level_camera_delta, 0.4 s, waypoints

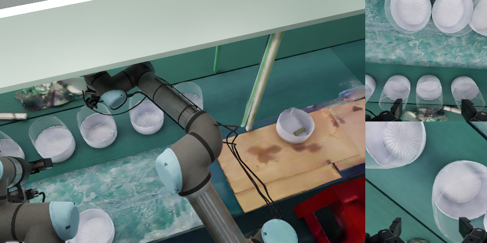R -357 1036 831, -13 95 27, -54 16 -83, 87. L -448 807 378, -17 88 44, -94 0 -35, 88. Camera 1239, 0 82 57, 100 0 0

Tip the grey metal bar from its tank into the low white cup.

R501469499500500500501
